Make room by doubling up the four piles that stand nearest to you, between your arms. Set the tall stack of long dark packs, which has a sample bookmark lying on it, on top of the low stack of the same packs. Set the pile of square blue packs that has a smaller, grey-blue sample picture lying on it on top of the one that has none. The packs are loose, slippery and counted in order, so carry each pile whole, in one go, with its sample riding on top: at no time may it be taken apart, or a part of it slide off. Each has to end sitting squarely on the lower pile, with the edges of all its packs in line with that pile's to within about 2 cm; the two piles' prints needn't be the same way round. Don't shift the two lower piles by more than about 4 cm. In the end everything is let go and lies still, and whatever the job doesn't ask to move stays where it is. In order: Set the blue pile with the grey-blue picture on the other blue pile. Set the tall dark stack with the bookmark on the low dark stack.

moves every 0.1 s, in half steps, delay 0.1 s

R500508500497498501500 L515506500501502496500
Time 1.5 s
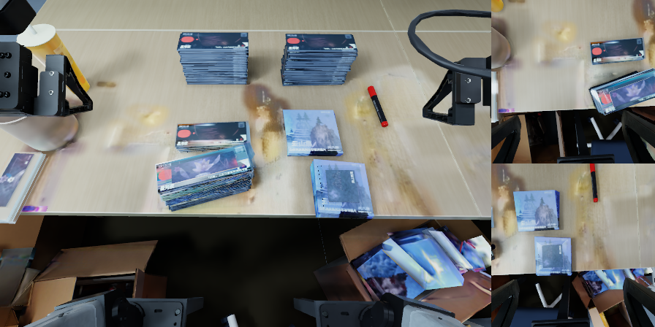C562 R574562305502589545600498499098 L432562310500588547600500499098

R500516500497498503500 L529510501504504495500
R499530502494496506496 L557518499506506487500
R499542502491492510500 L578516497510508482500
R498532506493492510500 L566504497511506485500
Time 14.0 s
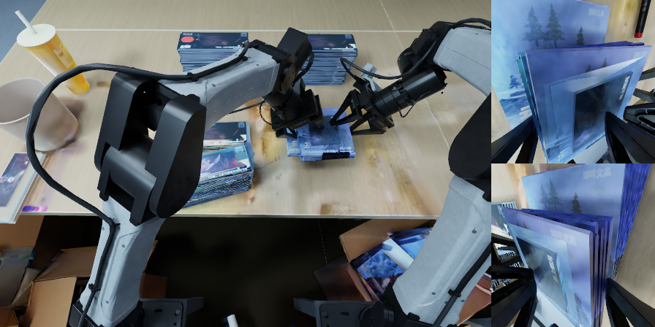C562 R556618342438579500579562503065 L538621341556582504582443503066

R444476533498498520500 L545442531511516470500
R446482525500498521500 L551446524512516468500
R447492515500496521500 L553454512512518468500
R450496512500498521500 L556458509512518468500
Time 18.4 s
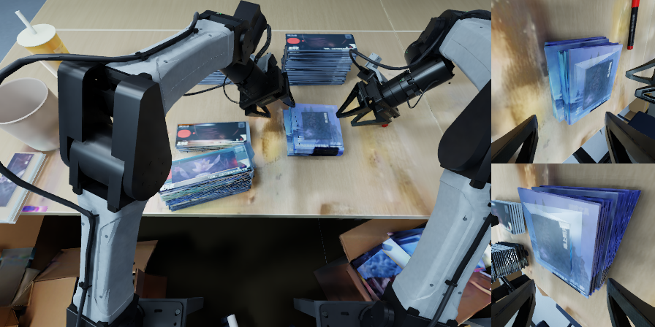C562 R560615343436576501575563518071 L519611349560580509580441492066

R489458488532484506500 L441440501524512497500
R486462491532482506500 L438442504526514498507
R483464486533480508500 L434448498527516500506
R479462481535478509500 L421448492529516503500
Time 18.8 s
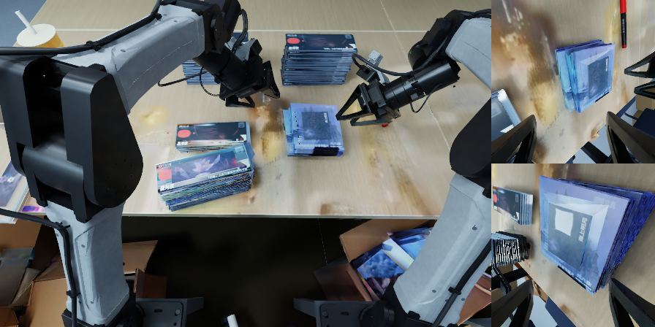C562 R558613341433575502571563531071 L509605350561578514579441482072

R481462486531482508500 L435450493525512501500
R478462489534482506506 L433448494527514502500
R473464487534480506506 L430454489529516503500
R466468481535476509500 L418460487530518503500
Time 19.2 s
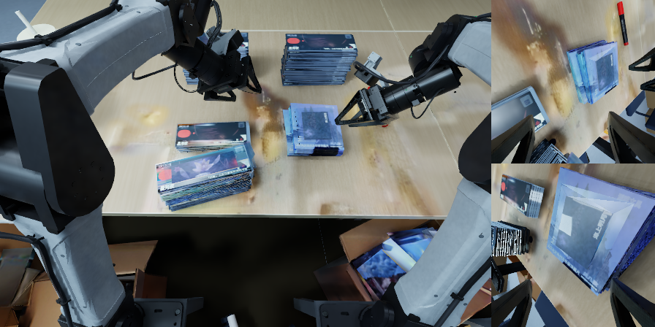C562 R556611338431572503566561544076 L498600351561577519578445471072

R473468487529482507500 L432464489524514503500
R468470488531480508500 L432464489526516504506
R463472484533478508500 L432468483528520504506
R457472478534474511500 L420472475530522505500
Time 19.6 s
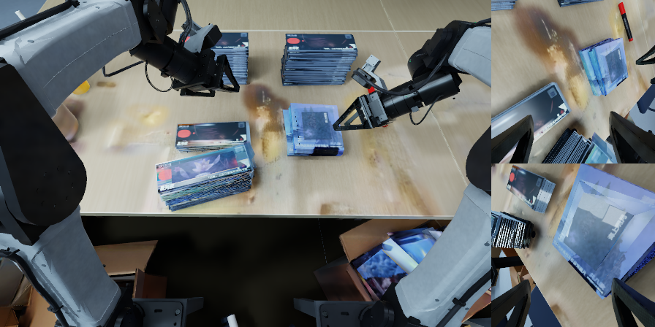C562 R553611335429570504560558555076 L487598351561575524577450461077

R465470485529480509500 L435470480526516504500
R464470487531480508507 L436472478527518506500
R463472484531478508507 L437478474527520506500
R457474478532474510500 L424482468529522507500
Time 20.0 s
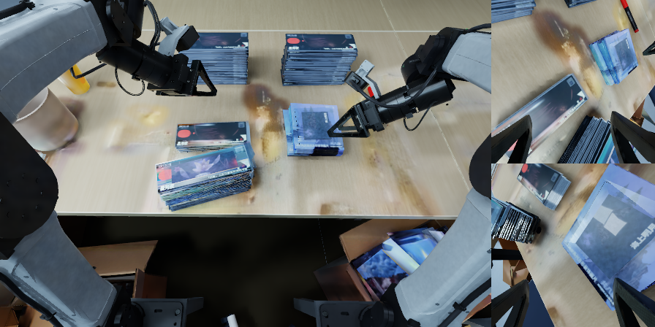C562 R548611332427568503552554566082 L475597349561574528575457450077

R463474484529480509500 L439482475524518505500
R463476484531480509500 L438482470525518508506
R462476482531478509500 L442486463527522508506
R457474478534476511500 L433490452529524509500
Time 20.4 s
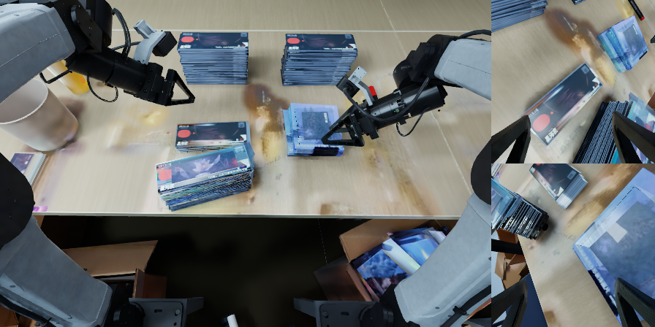C562 R544611329425566501543548576083 L464597346560574531573465441082

R463474484529480509500 L444486464525518508500
R463476484528480511506 L445486460527518508500
R463478484530478511506 L450490451527522508500
R457480478532476512500 L443494441529524509500
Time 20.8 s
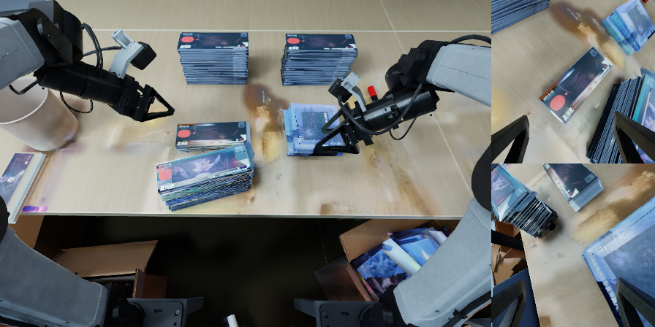C562 R539611327423563500533541585088 L454598340559573534570475433082

R462478480526482510500 L453490456525518508500
R461476484528480511500 L458492452525520508507
R459478485530480511500 L464496441525522508507
R454484479531476514500 L457502428527522508500
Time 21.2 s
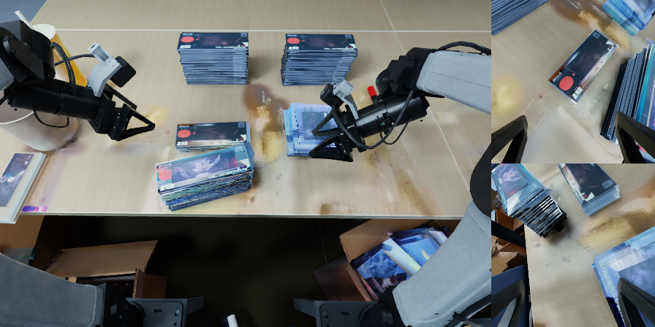C562 R534611324421561497523534591088 L445600333559571538565486425089

R462482482526480512500 L465496443523516507500
R462484486526480512505 L477500440523518507500
R460486488527478513505 L485508435523520507500
R452490481527476515500 L481516421524520505500
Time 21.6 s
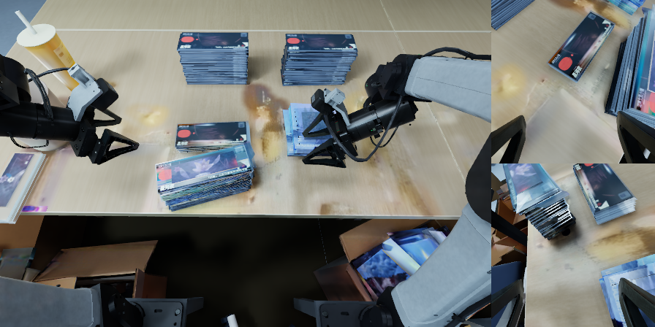C562 R529612322419559494512525596092 L439602324558570541560496420089

R459490483521480513500 L480508442520516504500
R459494485521480513500 L492514443518518501507
R457500489522478515500 L506522439515520498507
R450508485522476515500 L510534421514520496500
